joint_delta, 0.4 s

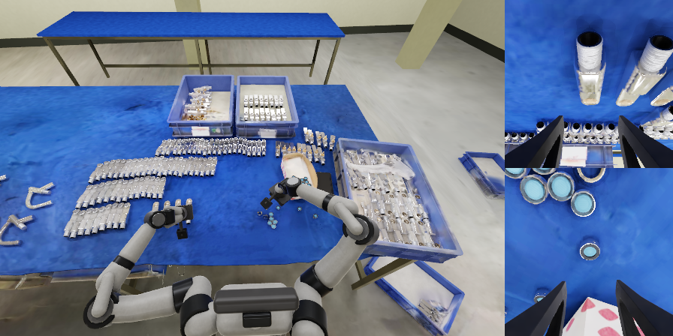R joints 39 152 69 -114 37 6 -67, 476 -153 77, 6 -7 -100, 81 59 1, 41. L joints 39 96 65 -132 -39 -48 -49, 430 308 79, 54 6 -84, -11 99 -1, 45. Camera -69 18 1013, 63 -3 -77, -4 -100 2

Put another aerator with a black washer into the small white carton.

R532518495505487511528502 L500500500500500500500501
